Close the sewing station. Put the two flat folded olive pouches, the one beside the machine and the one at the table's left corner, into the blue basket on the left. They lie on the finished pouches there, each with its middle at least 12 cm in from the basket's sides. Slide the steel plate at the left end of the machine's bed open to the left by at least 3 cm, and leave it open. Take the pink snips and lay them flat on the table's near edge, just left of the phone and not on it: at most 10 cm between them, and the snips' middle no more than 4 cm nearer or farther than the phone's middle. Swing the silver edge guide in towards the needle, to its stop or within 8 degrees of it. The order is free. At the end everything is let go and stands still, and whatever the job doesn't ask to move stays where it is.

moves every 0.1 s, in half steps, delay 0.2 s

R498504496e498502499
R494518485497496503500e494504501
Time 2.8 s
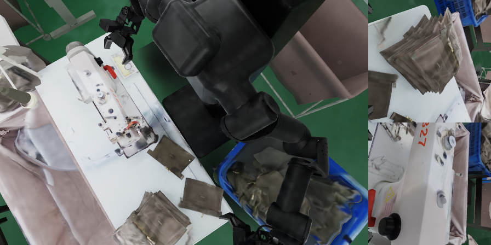C580 R419714361448560439426505567107e526679421 L528713182420560499499500600106e603681262

R493538468496492505500e489510501
R502560450495488503500e484514500
R514572429493484505500e483516499
R533586413493480505500e480516499
R556590401495474503500e480516499
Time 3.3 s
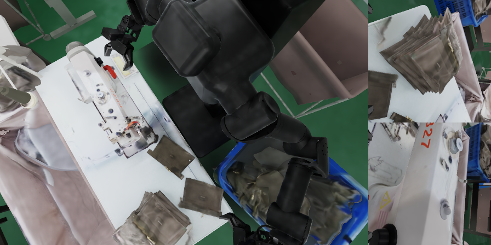C580 R418722354449556435422503563107e524681421 L528713182420560499499500600106e603681262

R578588396496470502500e480516499
R591576396495468503500e483514499
R595562410495470503500e484510500
R586546431496476502500e489508501
R557528456497484500500e493504499
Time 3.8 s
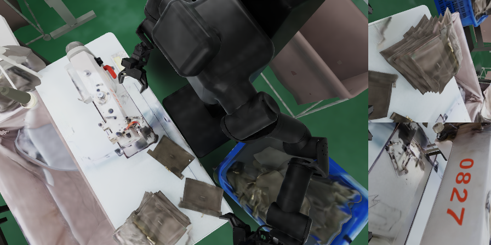C580 R436744329465551421409500541107e520684421 L528713182420560499499500600106e603681262

R524510481498492499500e496504499
R504502495
hold
hold
hold
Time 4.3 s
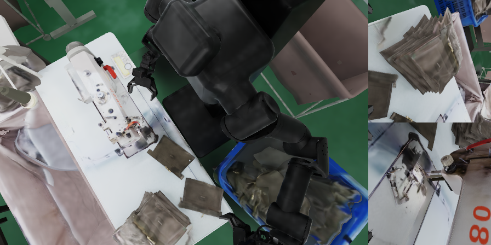C580 R443747323471550418406500534107e519685421 L528713182420560499499500600106e603681262

R498506493500500500460
R496512486500500500460
R495514481500500500460e469512506
R495514478500500500460e464512509
R497516479500498500460
R497516479500500500460
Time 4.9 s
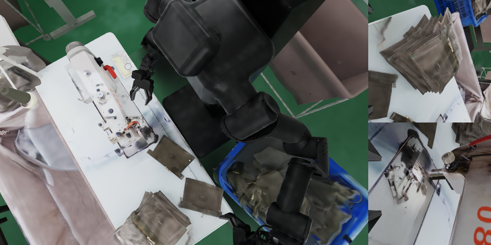C580 R442749320470550419406500534055e515687420 L528713182420560499499500600106e603681262

R495514481500500500461
R495514478500500500474e476514498
R494514479500500500490e472514500
R497514479
R497516479
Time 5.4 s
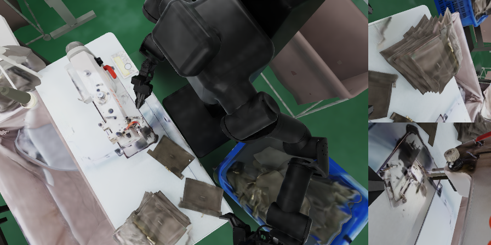C580 R440753315470550419406500534000e510691419 L528713182420560499499500600106e603681262

R495516481
R495518481
R495520481e475514492
R498514483e476510498
R504506480
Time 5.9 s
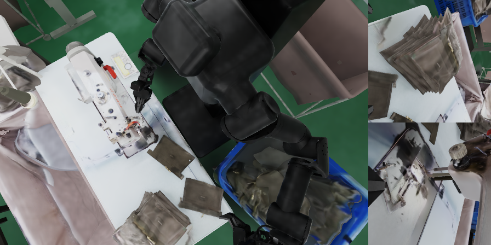C580 R439758311470550419406500535000e507694416 L528713182420560499499500600106e603681262

R509502474
R509502474
R509500474
R510500472e488508493
R509500474e485508496
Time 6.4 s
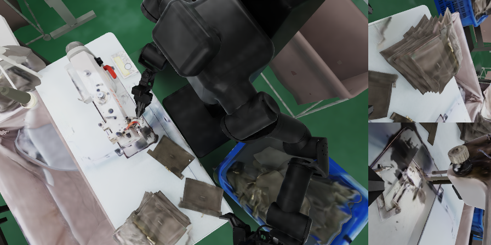C580 R440759306470550419406500534000e504697414 L528713182420560499499500600106e603681262

R509500474
R506500471
R506500474
R503500471
R501500470e478512489
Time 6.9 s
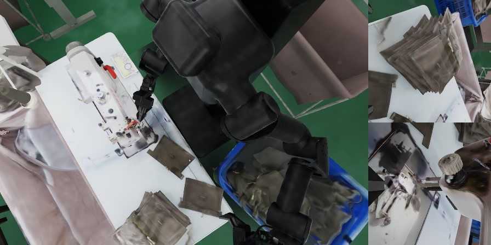C580 R442759300470550419406500534000e502699412 L528713182420560499499500600106e603681262

R499500473e475510492
R498500475
R495500475
R493500474
R492500475
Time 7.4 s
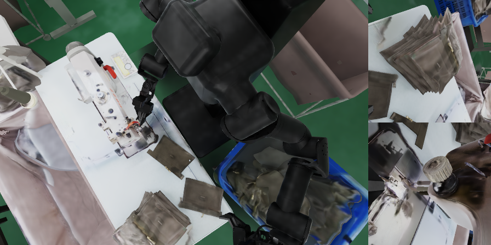C580 R441759293471550419406500534000e498701409 L528713182420560499499500600106e603681262

R499494494500504500540e485500506
R505486512500506500540e495490522
R505482522500506503540
R502482525500508503540
R510484526500506500540
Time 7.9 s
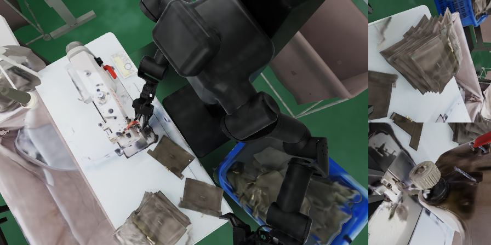C580 R442757292469550419407501536033e497702409 L528713182420560499499500600106e603681262

R509488520500504500540
R508488519501508498540
R508484522500512500527
R511482522500512500514e519482521
R512484523500512500500e516482521
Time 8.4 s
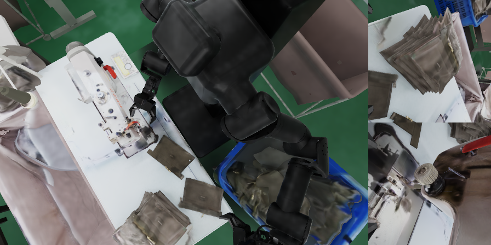C580 R443753297464550421409500542098e501698413 L528713182420560499499500600106e603681262

R513482521498510499500
R518482520500510497500
R512482523500512500500
R511482522500512500500
R512482523500512500500
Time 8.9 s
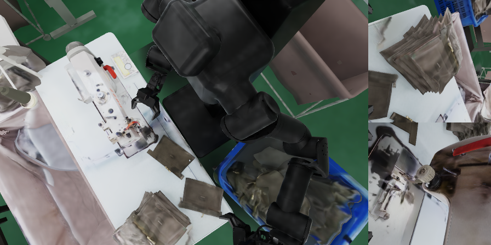C580 R445749303456550426414500551106e507694417 L528713182420560499499500600106e603681262

R509480523500512500500
R509482523498512499500
R509484520498512499500
R505492512500508500500e502490510
R503496503e491498508
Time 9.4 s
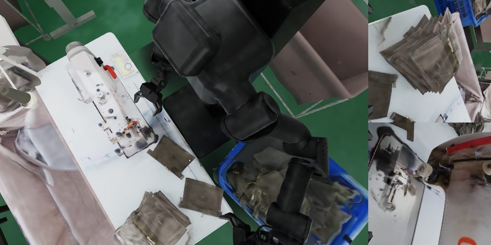C580 R448745308448550430420500560106e513690419 L528713182420560499499500600106e603681262

R503496497
R503496497
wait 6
L492512506499502494500e503496497
L478546523499504479500e508486491
L464590553497510459500e514474483
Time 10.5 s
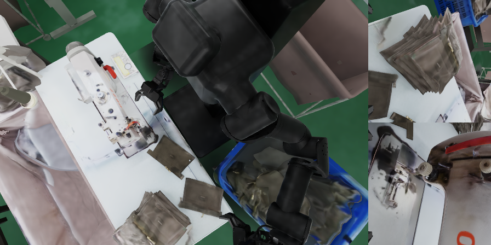C580 R448744309446550432421500562106e513688421 L527714182421561499499500600106e603680261

L461618585493516445500e518464478
L473626612489522441500e519456474
L488616628483526445500e519454471
L503594632480528452500e514456473
L512564624481528463500e512460476
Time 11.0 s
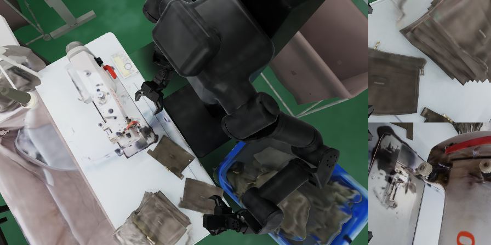C580 R448744309446550432421500562106e513688421 L521738198451587498510508599106e606674257

L513538601485522474500e508468481
L511520566491514485500e505480488
L505508532498506496500e501492496
L502502507
hold
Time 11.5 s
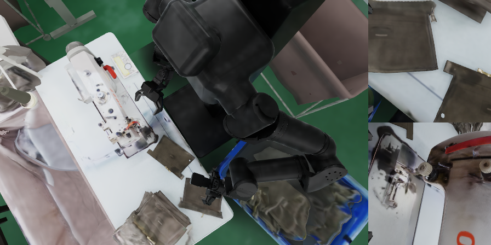C580 R448744309446550432421500562106e513688421 L523750220473596490529518594106e608666252

hold
hold
L497512503500500500460
L498524506500500500460
L499518507501500498460
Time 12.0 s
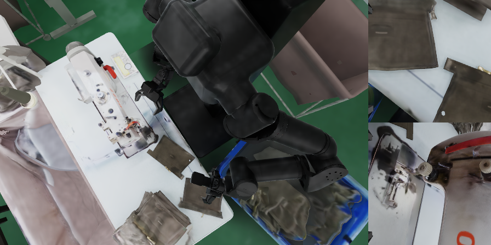C580 R448744309446550432421500562106e513688421 L523751220473596490529518594099e608666252

L499518504500500500467
L497524503500500500480
L501520506500500500489
L500516503
L499518502
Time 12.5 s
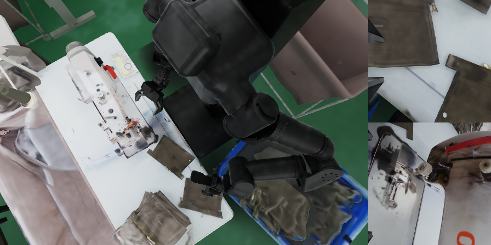C580 R448744309446550432421500562106e513688421 L523755221473596490529518594047e608668252

L500522503
L499520502
L500512500501498498460
L500504500500498500460
L500502500500500500467
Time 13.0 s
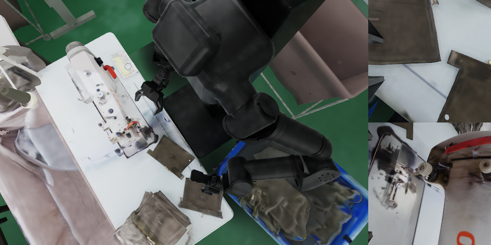C580 R448744309446550432421500562106e513688421 L523760222473596490529518594033e607669252

L502502501500500500487
L502502501501500498492
L502502501501500498492
L502502501500500500492
L502490501
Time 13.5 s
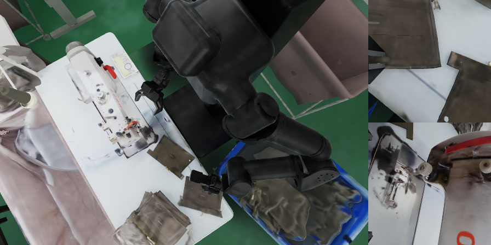C580 R448744309446550432421500562106e513688421 L523760222473596490529518594009e607670252

L502478501
L500468500
L500468497
L500480497
L498480496500500503492
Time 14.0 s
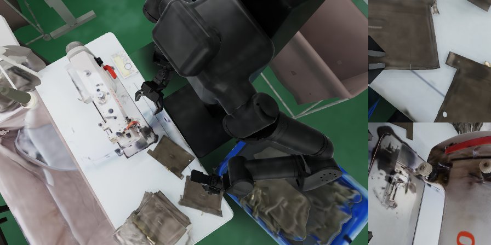C580 R448744309446550432421500562106e513688421 L523756222474596490529517594009e608668252

L498472499
L498466496501500506492
L500468497
L501468496499502504492
L498478499
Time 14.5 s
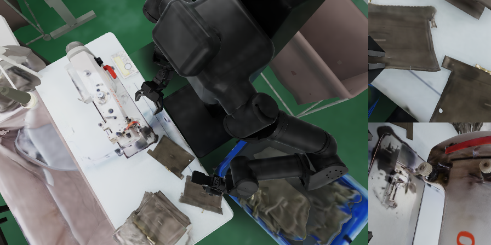C580 R448744309446550432421500562106e513688421 L523750222471595491529517594009e609666254

L500478497499500504492
L500472497501500506492
L498466496501500506492
L499466494501502506492
L498468496499502507492
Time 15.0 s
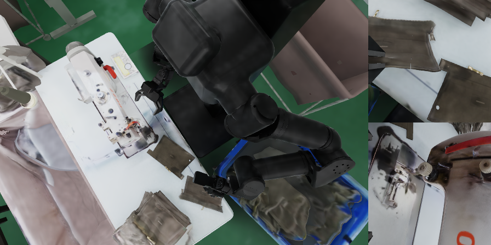C580 R448744309446550432421500562106e513688421 L524743221468594492529518594009e612663258

L501468496499500507492
L501470498
L502470494499502504492
L499468494501502506492
L501468493501500506492
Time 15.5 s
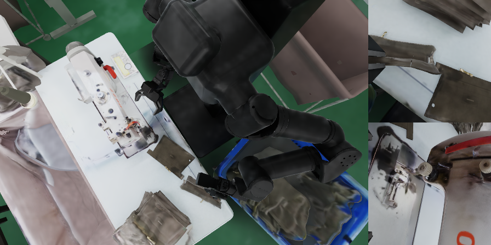C580 R448744309446550432421500562106e513688421 L524736221463593492529519594009e614661262

L501468493501500506492
L502468494501502506492
L501466493498502506492
L499470494
L501470496499500504492
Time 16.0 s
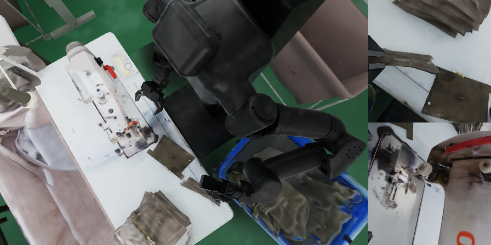C580 R448744309446550432421500562106e513688421 L524728220459591494529519594009e616659267

L502470494501500506492
L502468491501500506492
L501468493501502506492
L501466493498502506492
L502466491498500506492
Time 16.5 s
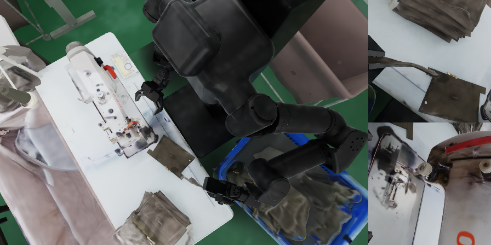C580 R448744309446550432421500562106e513688421 L525722219455589495529519594009e616659271

L501472493
L499484494
L497492497
L497496500
L497496500
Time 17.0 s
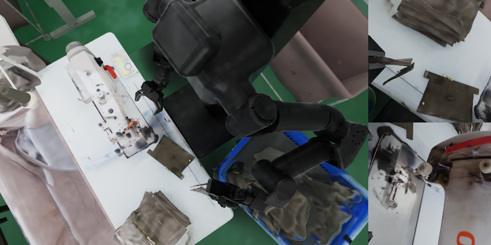C580 R448744309446550432421500562106e513688421 L526717218453588495528521594009e617659273

hold
hold
hold
L502500494e500500500
L515504479498502499492e500500497
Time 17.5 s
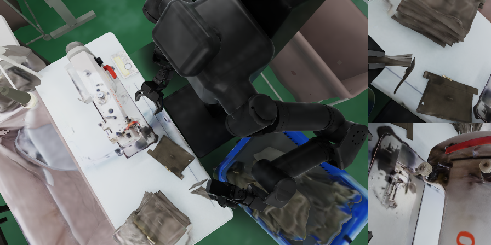C580 R448744309446550432421500562106e513688421 L525717218453588495528521594009e617659273

L531510456494502495492e501498493
L549514434492502491492e500498487
L565518421492504488492e500496482
L582518410490504484492e498496480
L600516406491504480492e499494479
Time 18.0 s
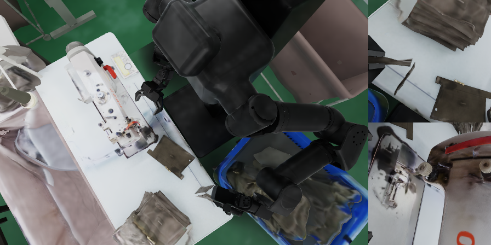C580 R448744309446550432421500562106e513688421 L534719206457590492532523592009e617658271

L616514404492506478492e498494477
L630510408492504475492e498494477
L641506417493504474492e498492477
L647502429498504475492e498492477
L651500443502502473492e496492476
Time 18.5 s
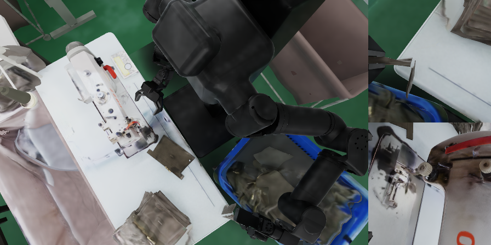C580 R448744309446550432421500562106e513688421 L561722186474596488541522589009e616657267

L646496457503500474492e498494477
L638492471505500475492e497494479
L628490483505500478492e497494482
L609490494507500482492e498494483
L588492500507500485492e497496485
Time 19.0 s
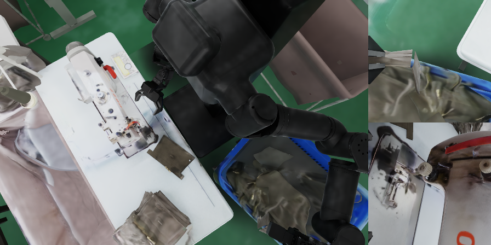C580 R448744309446550432421500562106e513688421 L597722176496600492547509588009e616655262

L564494501506500489492e497496487
L538496501502500494492e498498493
L514498499e500498497
hold
hold
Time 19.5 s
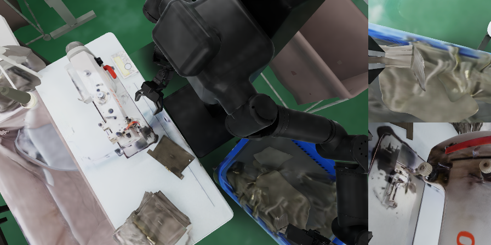C580 R448744309446550432421500562106e513688421 L614721176506600496547501588009e615654259

hold
hold
hold
L510508503e501502506
L536532519494498498492e504508524
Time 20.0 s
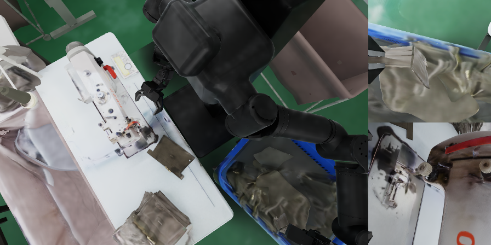C580 R448744309446550432421500562106e513688421 L614721176506600496547501588009e615655260

L568564546488496498492e508516553
L589592581488496498492e507526576
L592610609492498501492e504530586
L576618635493500505492e497530591
L557616651496500507492e492528592
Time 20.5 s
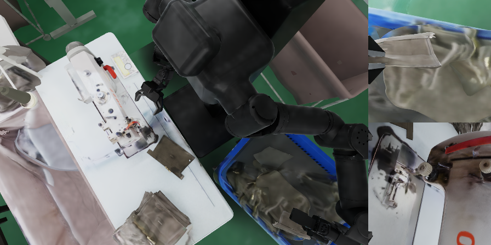C580 R448744309446550432421500562106e513688421 L631737189507599486548509587009e616658272

L533604649501500511492e488526584
L512580627503500513492e486520564
L501550581501498508492e490512541
L499522536e496506517
L498506509
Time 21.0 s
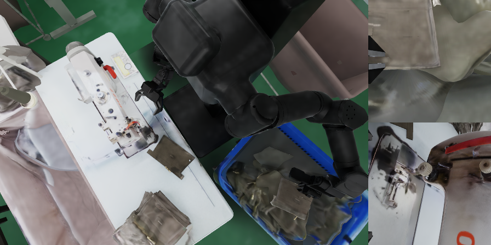C580 R448744309446550432421500562106e513688421 L639758218500599484547514587009e615663289

hold
hold
hold
hold
L500502500500500500537
L500500500500500500537
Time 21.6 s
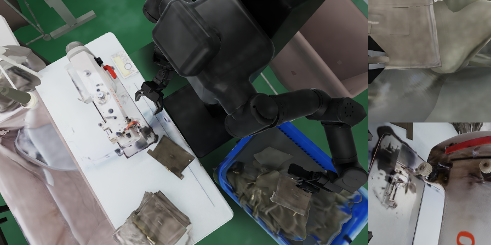C580 R448744309446550432421500562106e513688421 L639760221500599484547514587009e614664291

L500500500500500500529
L500500500503500500510
hold
hold
hold
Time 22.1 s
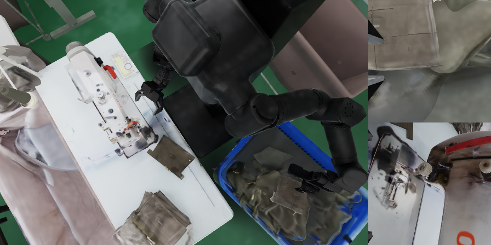C580 R448744309446550432421500562106e513688421 L639760221500599484547514587044e614664291

hold
L499488502
L499476502
L503468500
L503472500
L503484500
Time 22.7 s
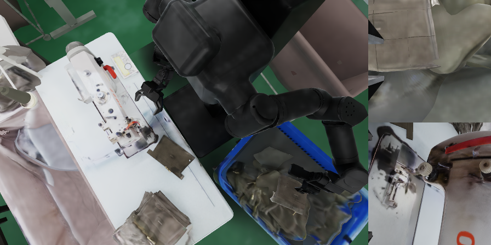C580 R448744309446550432421500562106e513688421 L638756221499599485547513587045e615662292

L503494500e504486501
Le504488501
hold
hold
hold
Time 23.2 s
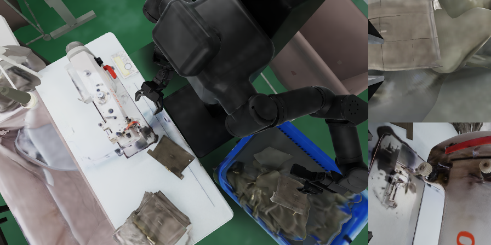C580 R448744309446550432421500562106e513688421 L639754221499599485547513587045e616660292

L498496499e501496498
L497484500505500507500e506488489
L493468505511500512500e510478475
L494452501515500513500e514468467
L493440496516502516500e515464460
L493436489513504516500e512464458
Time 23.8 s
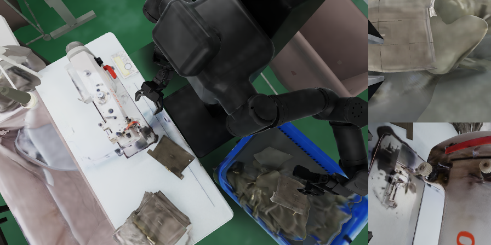C580 R448744309446550432421500562106e513688421 L636749221492599492546511588045e617656288

L496438489511504512500e509466464
L496448489508504509500e506472471
L499466492505502504500e504482483
L503486497e502490494
L503496500
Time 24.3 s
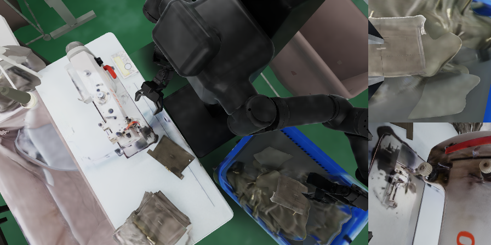C580 R448744309446550432421500562106e513688421 L634735219481598501547509588045e619650280

hold
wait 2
L497500497e501500498
L489504491e500496497
L476508482498504499500e501492493
L463514475500506497500e502488491
